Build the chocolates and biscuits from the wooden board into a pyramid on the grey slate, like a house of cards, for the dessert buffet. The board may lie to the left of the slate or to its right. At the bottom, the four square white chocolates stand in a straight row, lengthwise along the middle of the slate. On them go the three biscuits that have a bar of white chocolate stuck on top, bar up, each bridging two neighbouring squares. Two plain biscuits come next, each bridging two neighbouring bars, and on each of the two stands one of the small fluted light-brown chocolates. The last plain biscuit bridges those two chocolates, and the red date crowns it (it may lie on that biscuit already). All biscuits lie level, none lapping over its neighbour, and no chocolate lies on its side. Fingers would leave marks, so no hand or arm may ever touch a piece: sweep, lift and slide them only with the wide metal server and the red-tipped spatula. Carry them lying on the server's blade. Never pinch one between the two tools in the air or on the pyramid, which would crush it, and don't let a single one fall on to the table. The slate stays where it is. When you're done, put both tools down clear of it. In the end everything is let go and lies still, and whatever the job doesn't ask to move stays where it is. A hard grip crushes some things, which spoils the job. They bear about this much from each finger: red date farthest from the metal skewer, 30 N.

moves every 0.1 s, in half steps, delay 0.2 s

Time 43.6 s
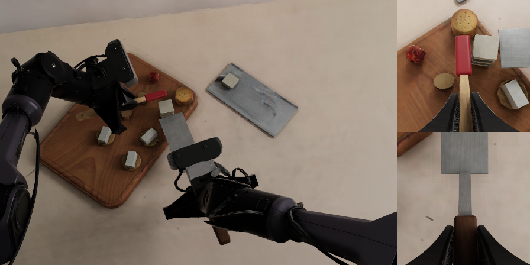C566 R502723314486593534594501535020 L467724361554581522537501407010

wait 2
R500502498 L500502502
R500504498 L500506502
R500506498 L500512502
R500508498 L500518502
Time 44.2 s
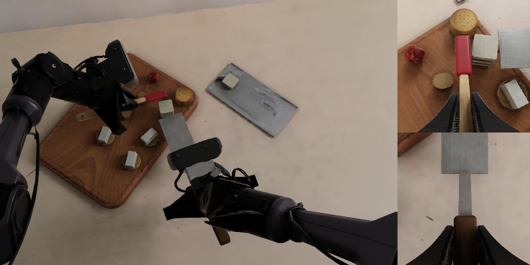C566 R502723314486593534594501535020 L467724361554581523537501407010

R500508498 L500520502
R500506500 L500518500
R500504500 L500512500
L500506500
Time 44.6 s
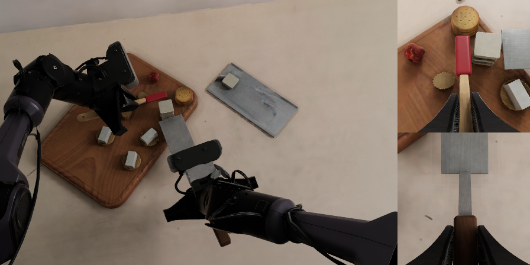C566 R502725313486593534594501535020 L467726362554581523537501407010

hold
hold
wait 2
L500494498
L502486498502502500490
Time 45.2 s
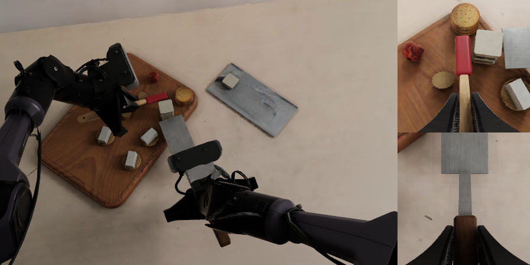C566 R502725313486593534594501535020 L467727362554581523538501407010

L506488489
L509488481
L511488477
L513488480504504501490
L513488480504504501490
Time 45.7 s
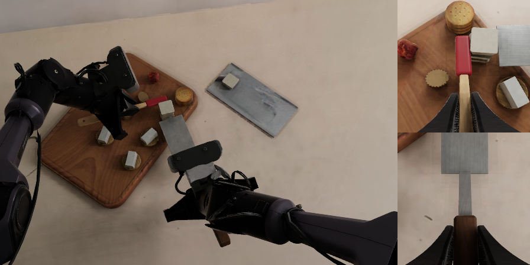C566 R502725313486593534594501535020 L468727359554581522537500407010

L511488479
L511488479504504499490
L511488481
L510486485
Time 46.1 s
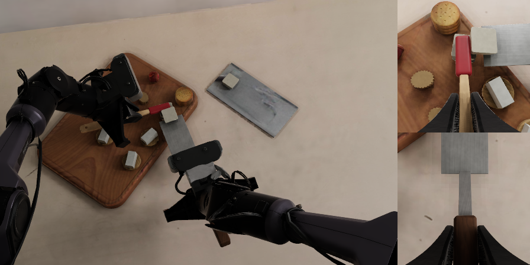C566 R502725313486593534594501535020 L469727356554581521536500407010

L510486489
R498498500 L504486501
R498496500 L499486508
R500490502 L498480512
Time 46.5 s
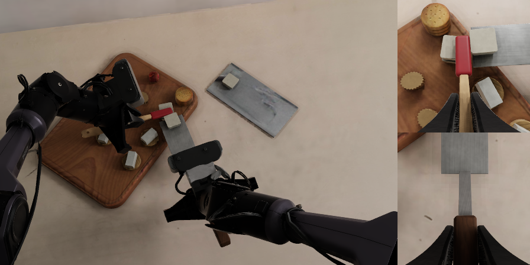C566 R502725313486593534594501535020 L470727353555581521535501406010

R500486500 L496474516
R500482500 L494470511
R498478500 L496470503
R498478502 L496480499
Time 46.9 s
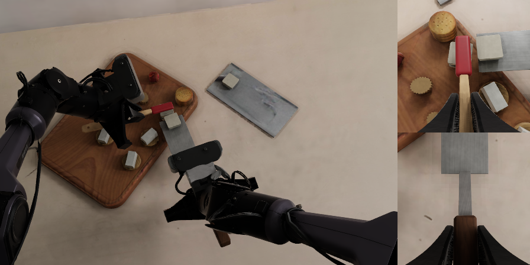C566 R502725313486593534594501535020 L470725355555580523535503406010

R496480501 L496484499
R496484499 L496486499
R498486500 L496488499
R498486500 L496488499
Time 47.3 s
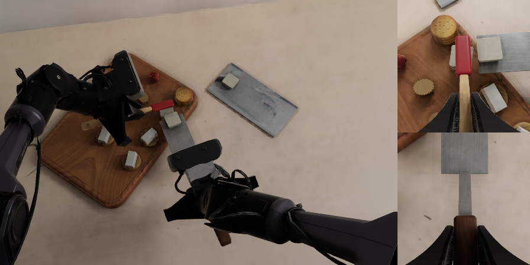C566 R502724313487593534594500535020 L470723356555580522535502406010

R496486499 L496488499
R496488499 L496488501
R498492500 L498490502
L498494502
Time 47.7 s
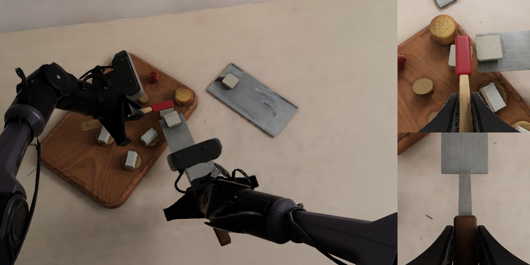C566 R502722313486593534594501535020 L470723355555580522534502406010

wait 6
R500496500 L500490500
R500490500 L500480498504498501490
R506480503 L504464499506498501490
R513474506500496500490 L510456497508496501490
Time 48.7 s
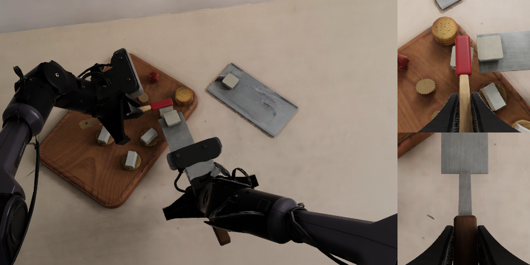C566 R502721313486593534594501535020 L470721356555580523534503406010

R538476517500490500490 L533460498506492503490
R560482532500486498490 L555468499503486506490
R555494527500488498490 L553482497501490506490
R557504528500486498490 L558490502501486504490
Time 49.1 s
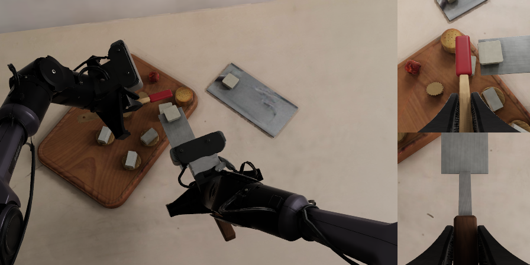C566 R506716316484593533592501539020 L473713355553580527538506408010

R562506533500484500490 L562494506501484504490
R573506540502480500490 L569494509499480504490
R555506529502484500490 L556496507502484502490
R552506531502482500490 L557502508502484500490
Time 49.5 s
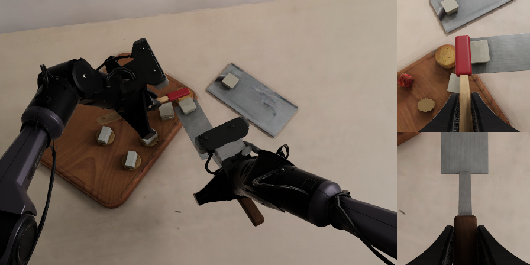C566 R515716320483593532589501545020 L481711355549582530544507410010

R558506536502482502490 L561510508502482500490
R571506544502480500490 L574510508500478498490
R554504533502484500490 L560510506500484498490
R554504535502484500490 L560512506503482496490
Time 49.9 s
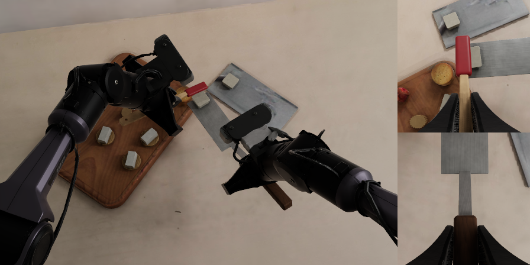C566 R525716326481593530584500554020 L490710356545582535552508415010

R559504540502484502490 L565512509504482497490
R571506546502482500490 L576512508505478495490
R554506533500486500490 L562510506505484495490
R554508535500484500490 L562510506505484493490
